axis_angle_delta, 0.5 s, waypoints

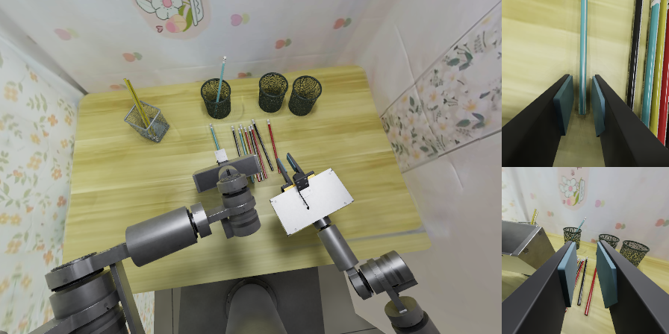R 415 -73 151, 90 41 -13, 42 -90 14, 19. L 446 81 19, 39 13 -91, 32 -95 0, 19. Camera 251 28 640, 30 -4 -95, -2 -100 3

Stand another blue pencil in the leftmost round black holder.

right position: 0.0 0.0 0.0; rotation: -0.57 -0.39 0.73 0.7; gripper: 1.9
left position: 0.0 0.0 -0.3; rotation: -0.96 0.06 0.29 0.5; gripper: 1.9
